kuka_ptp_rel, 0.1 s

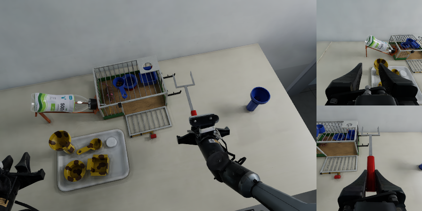R joints 26 80 -30 82 -22 -64, 340 -233 157, 81 -4 -59, -3 -100 2, 18. L joints -1 55 -31 4 12 -5, 303 297 258, 89 0 -46, -1 -100 -1, 40. Camera 68 -40 864, 46 -10 -88, -21 -98 0

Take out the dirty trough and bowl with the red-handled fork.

R: PTP_REL {A1 -1.02, A2 1.94, A3 -1.73, A4 -1.80, A5 0.68, A6 1.08}
R: GRIP(3.4)
L: GRIP(40.0)
